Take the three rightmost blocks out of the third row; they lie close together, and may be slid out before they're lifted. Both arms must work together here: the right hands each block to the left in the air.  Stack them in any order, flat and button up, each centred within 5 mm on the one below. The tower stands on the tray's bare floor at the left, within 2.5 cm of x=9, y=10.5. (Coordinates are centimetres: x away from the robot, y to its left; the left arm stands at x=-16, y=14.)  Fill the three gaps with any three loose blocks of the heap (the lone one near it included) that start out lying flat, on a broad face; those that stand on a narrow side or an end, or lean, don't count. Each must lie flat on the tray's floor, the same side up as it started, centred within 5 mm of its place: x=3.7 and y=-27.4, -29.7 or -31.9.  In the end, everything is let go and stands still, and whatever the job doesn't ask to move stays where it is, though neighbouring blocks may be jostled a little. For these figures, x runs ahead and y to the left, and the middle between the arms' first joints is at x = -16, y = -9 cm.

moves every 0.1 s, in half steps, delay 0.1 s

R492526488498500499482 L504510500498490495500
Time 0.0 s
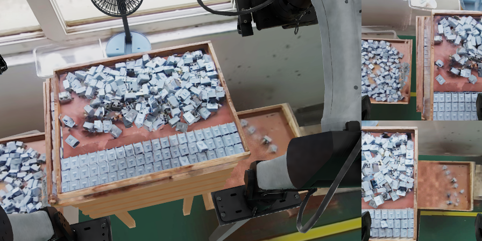C562 R540608361490589545597500523098 L406608329490589544596498526098

R484554476496500500482 L508518497496482490500
R478572465496500500490 L510526496494474484500
R476566464500500500482 L512526497494470482492
R477560471504502500483 L512526497494468482492
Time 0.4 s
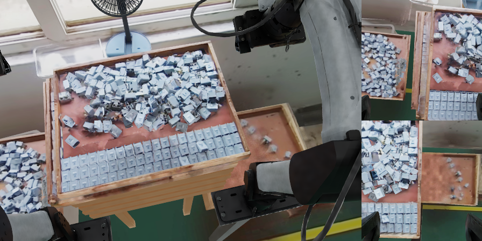C562 R537620355489592539597501524073 L407611328492591541593493535095

R478562475504502500491 L513526495494466482495
R478566475503502499482 L513526495494466482500
R478566475502504501482 L513526495495464481500
R478564475502504501490 L513524495497464481500
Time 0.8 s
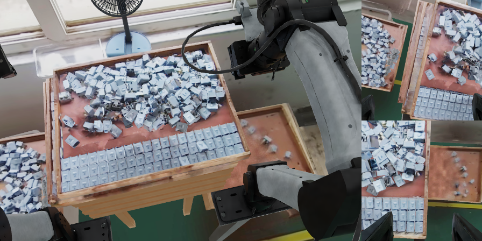C562 R533633349489593536597501525047 L409616328494593536586487549091

R480564476502504501482 L515524495496464483493
R478566475502504501483 L518524494494466482493
R478568475502504501491 L516522494496466483500
R478568475502504501482 L514522493495466481500
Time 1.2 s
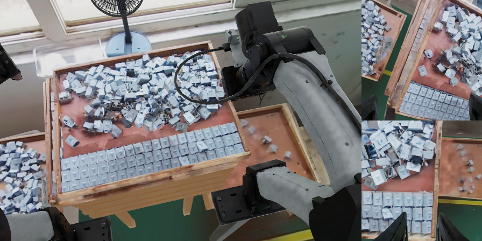C562 R529646343489594534597502526030 L411621328497595532576482563085

R480568476502506501482 L516524494495466481500
R480568476502506501490 L518522494495466481500
R481570479502506501488 L520526493496464479493
R483566484502506501488 L522526494496464479493
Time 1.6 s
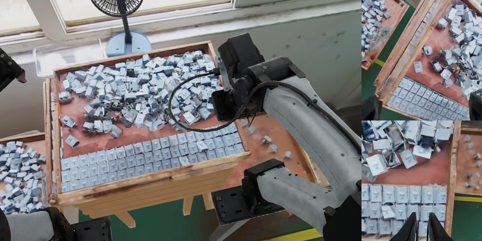C562 R526659337490595531596502526003 L413625327500596528563478575082

R487560490504506502500 L522524494496466479500
R490548498506506500500 L522520494496466479493
R492540503506506500500 L522520494496466479493
R493530506508504501500 L520520493495468481500
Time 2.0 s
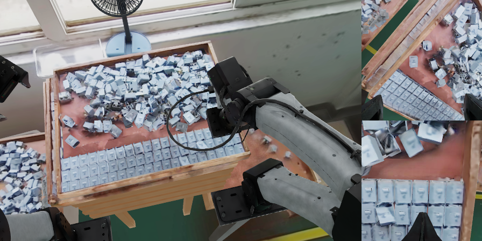C562 R524669334491595530597502525000 L415630327504597525547476585072

R497518507506504500500 L518512494497478486500
R498516506 L518508494497480488500
R498514504 L516508494498484488500
R500520500 L516510492497484488500
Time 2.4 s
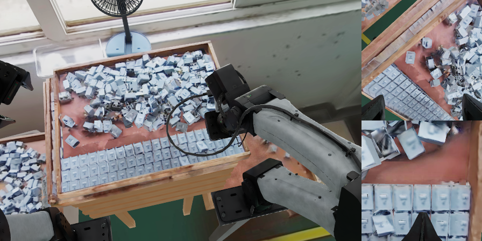C562 R524672334490594532597502524000 L416633327507597525537475590072

R503520499 L516510492497484488500
R502518501 L515508491497484488500
R502518501 L515508491497484488500
R502514501 L513506490498488490500
